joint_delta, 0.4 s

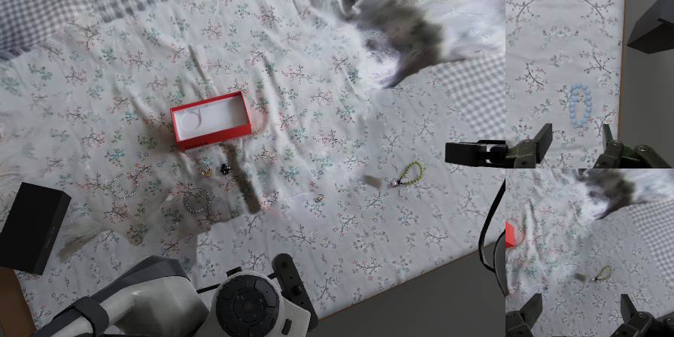R joints -6 -64 -7 -162 0 124 -9, 344 -358 370, 47 2 -88, -1 -100 -2, 87. L joints -42 -21 -29 -165 -16 145 14, 144 -14 103, 1 0 -100, -93 -36 -1, 59. Camera 114 -20 912, 36 -1 -93, -3 -100 0

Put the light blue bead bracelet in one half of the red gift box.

R500500500500500500500501 L519581486518529555484499
